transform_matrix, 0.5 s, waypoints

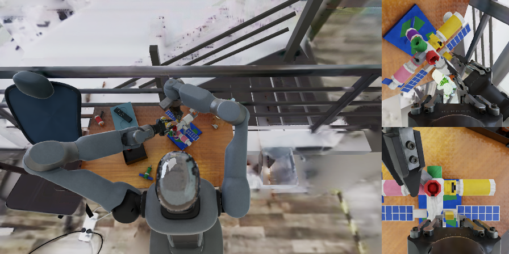R 540 31 195, 0 -3 -100, 73 68 -2, 26. L 459 50 294, 57 -59 -57, 79 20 59, 26. Camera -157 -35 1370, 48 -1 -88, -2 -100 0
right matrix: -0.681 0.732 0.003 0.540 0.732 0.681 -0.027 0.031 -0.022 -0.016 -1.000 0.195; gripper: 0.026
left matrix: 0.234 0.786 0.573 0.459 0.782 0.198 -0.591 0.050 -0.578 0.586 -0.568 0.294; gripper: 0.026

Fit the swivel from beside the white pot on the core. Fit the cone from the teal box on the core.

right matrix: -0.509 0.860 0.033 0.540 0.845 0.493 0.209 -0.007 0.164 0.134 -0.977 0.324; gripper: 0.040
left matrix: -0.145 0.900 0.410 0.448 0.903 0.290 -0.317 0.188 -0.405 0.324 -0.855 0.207; gripper: 0.052
